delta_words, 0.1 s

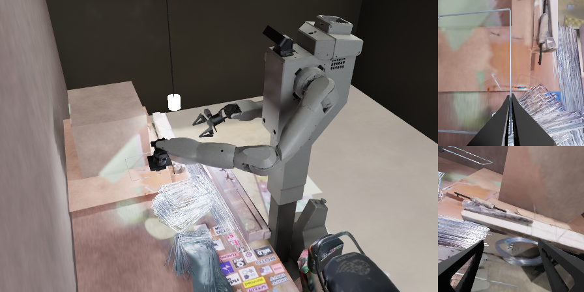R -117 1178 1880, -87 37 -32, -43 -27 86, 89. L -282 1153 1497, -18 87 46, 94 2 33, 4. Camera 1318, 0 56 83, 100 0 0

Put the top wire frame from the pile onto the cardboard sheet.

L left 26 down 13 away 20 ccw 1 close 4
